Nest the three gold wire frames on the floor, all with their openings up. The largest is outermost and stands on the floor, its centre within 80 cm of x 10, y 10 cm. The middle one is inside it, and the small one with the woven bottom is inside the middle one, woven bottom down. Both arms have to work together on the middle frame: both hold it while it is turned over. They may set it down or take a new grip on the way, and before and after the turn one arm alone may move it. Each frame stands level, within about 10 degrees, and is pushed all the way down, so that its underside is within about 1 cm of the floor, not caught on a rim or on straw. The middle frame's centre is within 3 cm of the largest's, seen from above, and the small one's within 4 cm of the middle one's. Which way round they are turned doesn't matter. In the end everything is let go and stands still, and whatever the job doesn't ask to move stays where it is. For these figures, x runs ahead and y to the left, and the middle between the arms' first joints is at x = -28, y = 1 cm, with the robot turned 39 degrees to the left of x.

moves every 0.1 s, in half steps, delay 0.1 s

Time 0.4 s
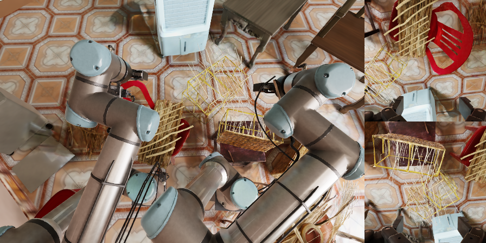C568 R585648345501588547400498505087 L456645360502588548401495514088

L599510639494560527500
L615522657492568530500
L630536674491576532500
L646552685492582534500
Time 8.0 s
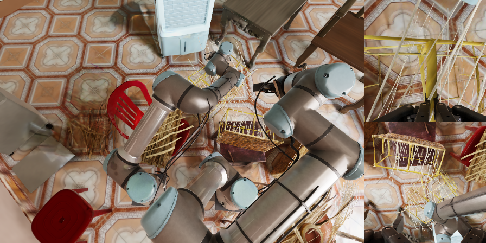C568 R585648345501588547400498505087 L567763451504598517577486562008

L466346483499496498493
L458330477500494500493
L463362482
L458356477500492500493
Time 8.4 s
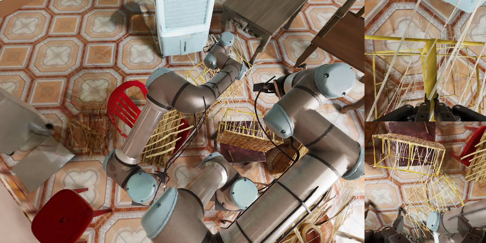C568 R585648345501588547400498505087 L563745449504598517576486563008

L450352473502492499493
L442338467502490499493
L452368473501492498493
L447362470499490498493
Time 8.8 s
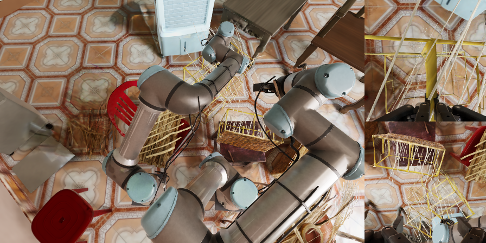C568 R585648345501588547400498505087 L557729446503598517574486566008

L443356465499488498493
L436342461499486498493
L448370468500488500493
L443364465500488500493
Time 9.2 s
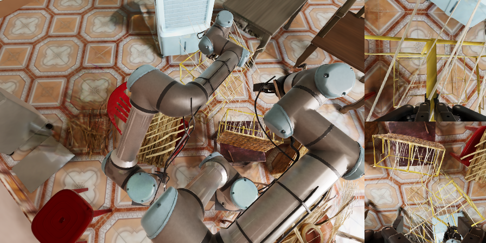C568 R585648345501588547400498505087 L550712442503598517571486569008

L440358462500486500493
L432344456500484500493
L445374464499488498493
L440366462499486498493
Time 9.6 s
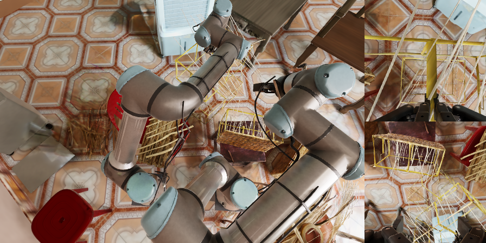C568 R585648345501588547400498505087 L543697438502599517567487573008

L435360459499486498493
L426346456499484498493
L441374464500488500493
L434368462500486500493
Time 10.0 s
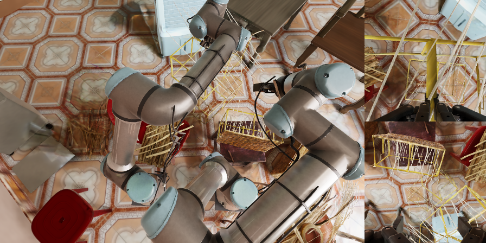C568 R585648345501588547400498505087 L535681433501599516562487577008

L429362459500486500493
L415352455500486500493
L430378463502488499493
L423374461502490499493
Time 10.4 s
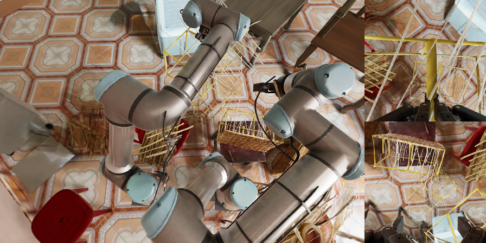C568 R585648345501588547400498505087 L527666428500599516558487580008

L416372459502490499493
L403360454502490499493
L420386464502492499493
L413382462502494499493
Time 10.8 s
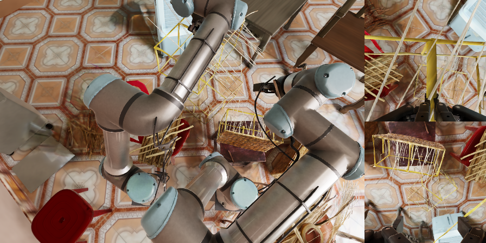C568 R585648345501588547400498505087 L517652424499599516555487583008

L407378461504496501493
L407372463
L410366467
L432376475
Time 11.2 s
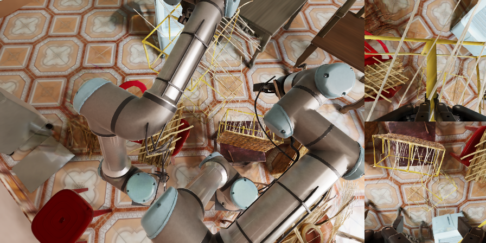C568 R585648345501588547400498505087 L506638419499599517554487583008

L452388481
L471414488
L486442494
L493464498
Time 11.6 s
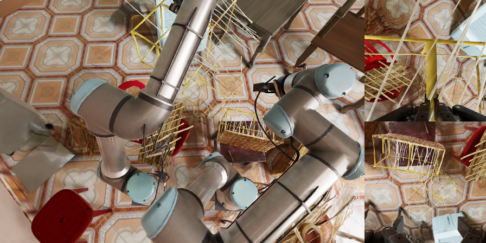C568 R585648345501588547400498505087 L501626417499598518553486583008

L496480499
L498488499
L500494500
L500496500
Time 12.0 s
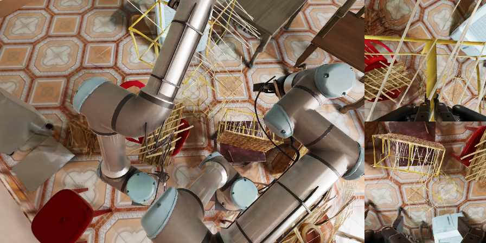C568 R585648345501588547400498505087 L501623417499598518553486583008

hold
hold
hold
hold
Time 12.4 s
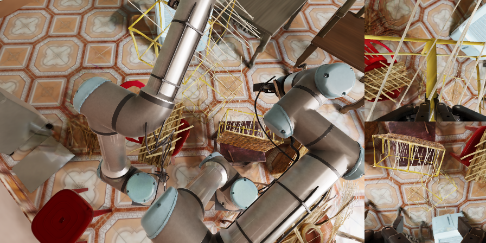C568 R585648345501588547400498505087 L501623417499598518553486583008

hold
R500502500
R496508501495498506500
R492518500488498510500
R485532500482496518500
R477544501474494525500
R470556499464492532500
R461564497455490539500
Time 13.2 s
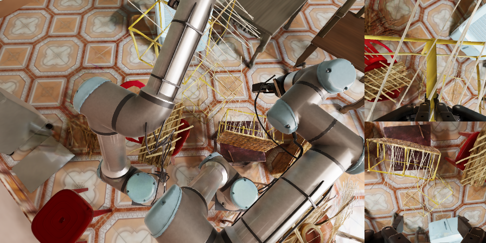C568 R583652345493591540401490503087 L501623417499598518553486583008

R452570492447488545500
R442574486440486550500
R433574481430484553500
R425570473423482555500
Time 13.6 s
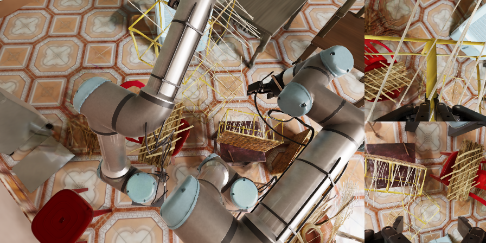C568 R577661344473595518404472503087 L501623417499598518553486583008

R419562466415480557500
R413552462409476559500
R412538458401474559500
R414520457397472559500
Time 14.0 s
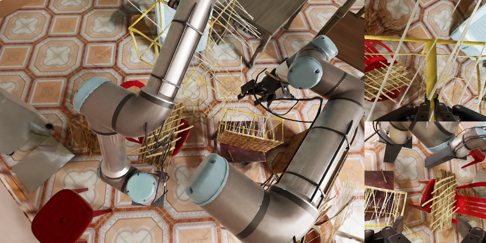C568 R567668340451585482413451508087 L501623417499598518553486583008

R418504458390470557500
R424486464385468556500
R432470477382464553500
R441454491380462551500
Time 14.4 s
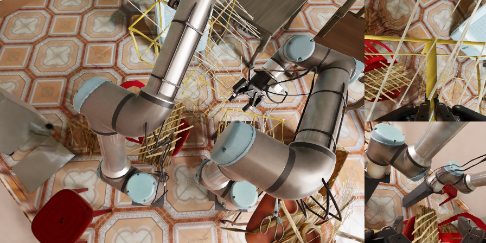C568 R557669335439554442424439524087 L501623417499598518553486583007

R449444511377460550500
R458438534376460546500
R466436559375460542500
R472440586376458540500
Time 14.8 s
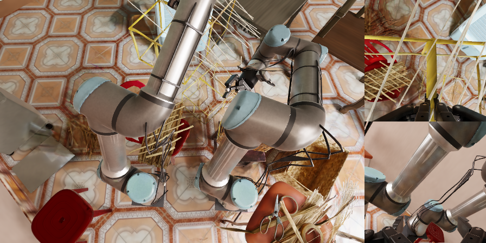C568 R551663336444504417432441543087 L501623417499598518553486583007

R475448610378458537500
R476460633379458535500
R473476652382460532500
R470494668385462529500
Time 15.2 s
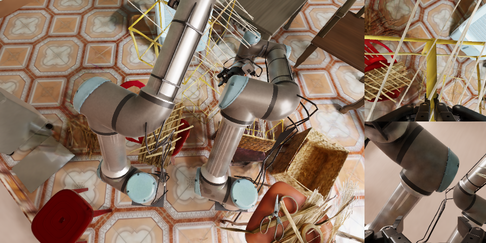C568 R548656349462454420431457558087 L501623417499598518553486583007

R464514678391462525500
R459532682396464521500
R455548681403466519500
R452562673411470517500
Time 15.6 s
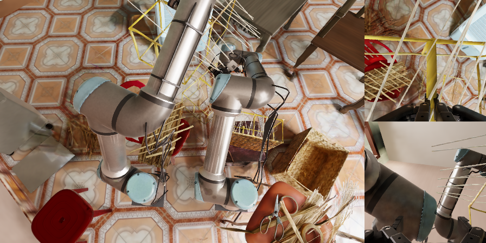C568 R544657369480419445425477562087 L501623417499598518553486583007

R449572664419474514500
R451578649426476512500
R452578630436480509500
R458572609445484506500
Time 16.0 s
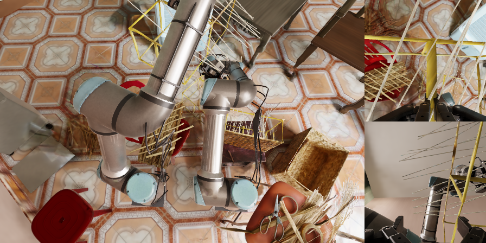C568 R538666388489404473419492558087 L501623417499598518553486583007

R464562586457486505500
R473548563470490503500
R483532539482494501500
R491518524490496501500
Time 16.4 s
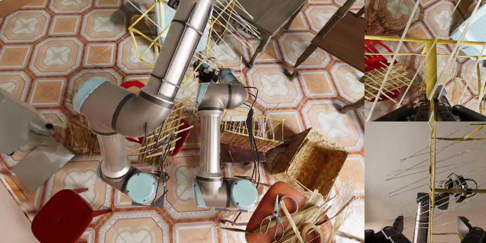C568 R534673398492401488416500555087 L501623417499598518553486583007

R495510512494498502500
R498506507
R499502502
R501502502
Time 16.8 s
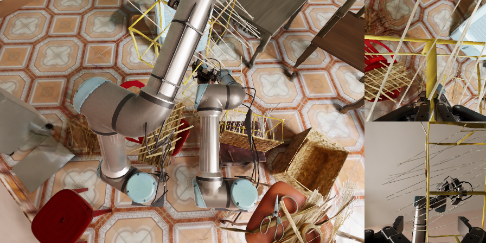C568 R533674399493401490416501554087 L501623417499598518553486583007

hold
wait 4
R499466496500502500486
R496434495502502501486
R495404491502502501467
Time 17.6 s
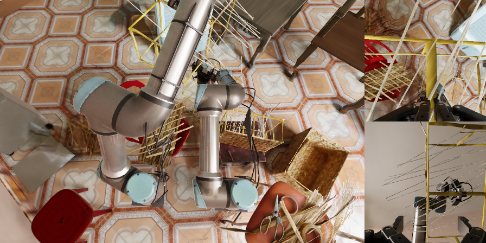C568 R533673400493401491416501554087 L501623417499598518553486583007

R494384487503504503467
R494388487502502501460
R494396487501502502466
R495414489500500500475
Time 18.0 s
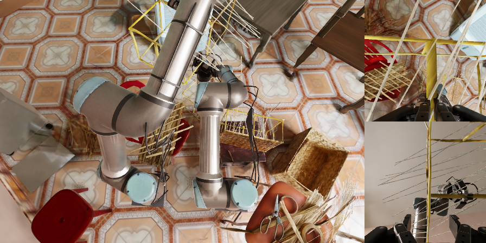C568 R533660398494401490417500555054 L501623417499598518553486583007

R495430491500500500486
R496448493500500500493
R498462494
R499476496500500500466
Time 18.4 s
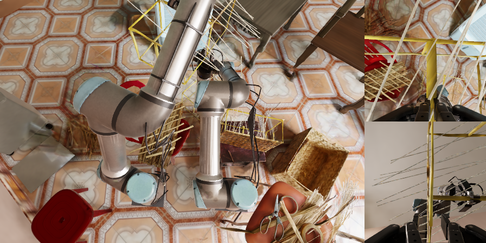C568 R532652398494401490417500555040 L501623417499598518553486583007

R499484498500500500466
R499490498500500500460
R499492498502500499460
R499492498502500499469
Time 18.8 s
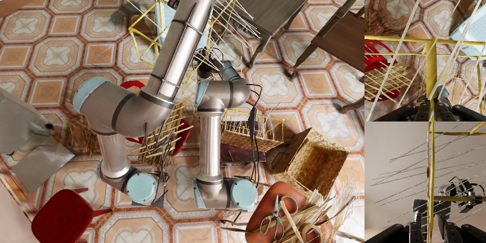C568 R532651398494401490417500555016 L501623417499598518553486583007

R499494498502500499484
R499494498502500499493
R499494498500500500493
R499494498500500500493
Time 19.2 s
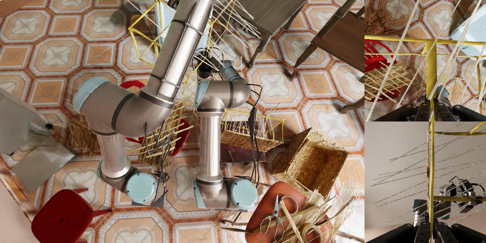C568 R532650397494401490417500555007 L500623417499598518553485583007

hold
hold
hold
L502504499
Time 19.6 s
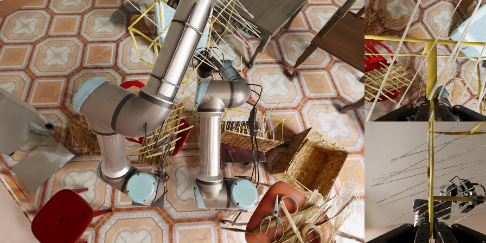C568 R532650397494401490417499555007 L500623417499598518553485583007

L502504499
L502504499
L502504499
R502500499501502498493 L503504497501502498493
R506498498505504494493 L507502496505504494493
R515492493511510488493 L512500492511510488493
R522486491516514483493 L517496488516514483493
R526482488519516480493 L521496485517516480493
R529480487522518477493 L523494485520518477493
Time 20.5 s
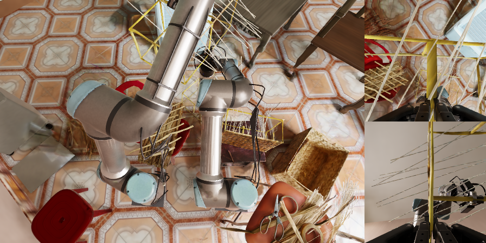C568 R534648396488402485419501559007 L502622417504597523556478580007

R531480484523520474493 L524494482523520474493
R531478484525520472493 L524496482525520472493
R532478482527522471493 L526496482527522471493
R532478482529522470493 L526496482527522471493
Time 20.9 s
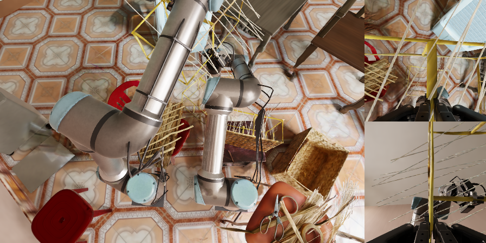C568 R538646394476406477424503565007 L504621415517593532559464573007

R534480481530522468493 L528498481529524470493
R534480481530524468493 L528498481530524468493
R533480479532524467493 L527500479532526467493
R533482479534524467493 L529500479532526467493
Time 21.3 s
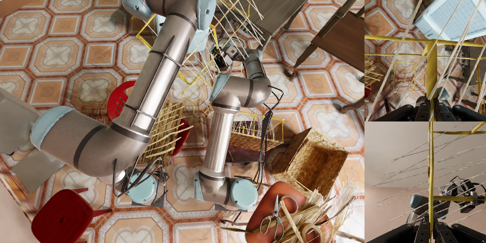C568 R542643392462413468431504573007 L507620413532585541559448561007

R533482479534524467493 L529500479534526467493
R533482479536524466493 L529502479536526466493
R533484479537524464493 L529504479536526466493
R533484479537526464493 L529504479538526466493
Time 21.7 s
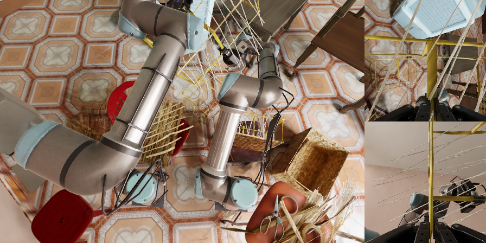C568 R547640389447425461440501580007 L511619411548573549556432546007

R535486479539526463493 L531506478539526463493
R535486479541526462493 L531508478539524463493
R536488481543524462493 L531508478541524462493
R536488481542524460493 L533510477542524460493
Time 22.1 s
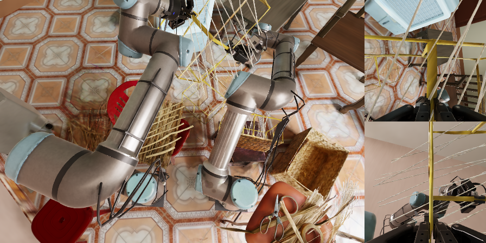C568 R551638386432441456448496586007 L514619408563556554549417528007

R538490480544522459493 L533512477542524460493
R538490480544522459493 L533514477544524459493
R538492482544522457493 L533518477544524459493
R538492482545520457492 L533518477544522459493
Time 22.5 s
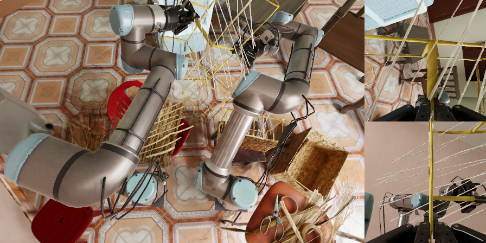C568 R556637384419462454455488589008 L518619406576533556535407508007

R539492484545520457492 L533520479544520459493
R540492486545518457492 L533522479544520459493
R540492486545516457492 L533524479544518457493
R540492486544516457492 L533526479544518457493
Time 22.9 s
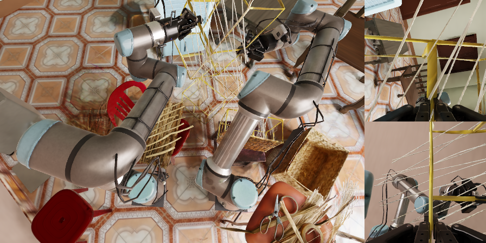C568 R560636382411486456460479589008 L522621404584509553518403487007

R542492487543514456492 L535526479544516457493
R542492487543514456492 L536528481543514456493
R544492487543512456492 L538530480543514456493
R543490489544510453492 L538530482542512454493
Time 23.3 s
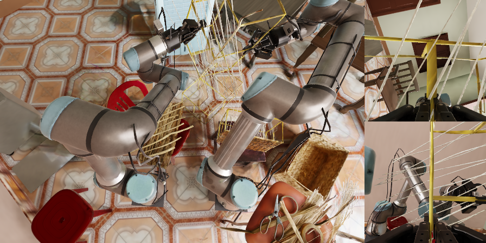C568 R565634380408511461460470587008 L526623402586483547499405468007

R543490489542508454492 L540530481542510454493
R543488489542508452492 L540530481540510454493
R542488487540506452492 L541530483540508452493
R542486487538506453492 L543532483538508453493
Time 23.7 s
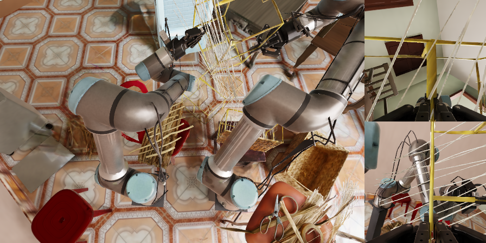C568 R571633378412535469457463582008 L530625401582459539480414452007

R540486488536504454492 L543532483538506453493
R540484488536502454492 L543532483536504454493
R538482488534500454492 L543532483534504454493
R538482488532500453492 L543530483532502453493
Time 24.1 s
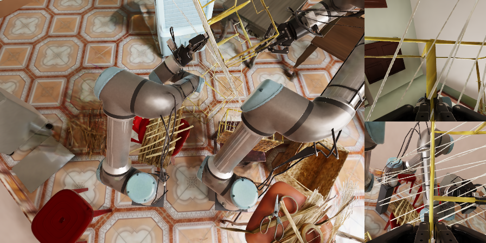C568 R576631377420556478450460577008 L534628399573438530464429440007

R536480489530498453492 L543530485530502453493
R534480490530498453492 L543530485530500453493
R532480488528498454492 L543530485528500454493
R532478488526498454492 L543528485526498454493
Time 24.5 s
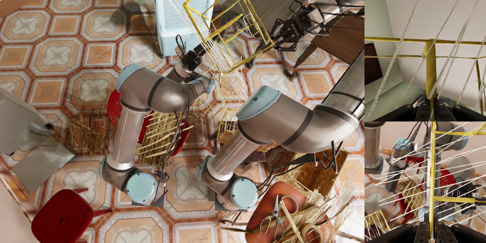C568 R580628375434573486442461571008 L539631397559422520451446432007

R528478489523496453492 L543528485523498453493
R528476489521496454492 L543528485523498453493
R526476488521494454492 L543528485521496454493
R524476489520494454492 L543526485521496454493
